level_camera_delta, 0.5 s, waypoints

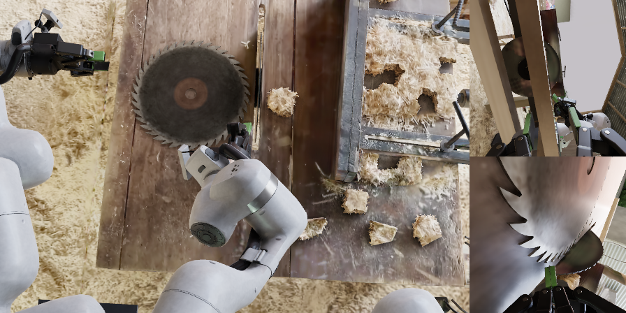R 26 1200 412, 22 57 79, -20 -77 61, 1. L -315 1217 586, 100 0 -4, 0 -100 0, 50. Camera 1215, 0 96 28, 100 0 0

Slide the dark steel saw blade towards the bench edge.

R458502532500500500499 L500500500500500500501
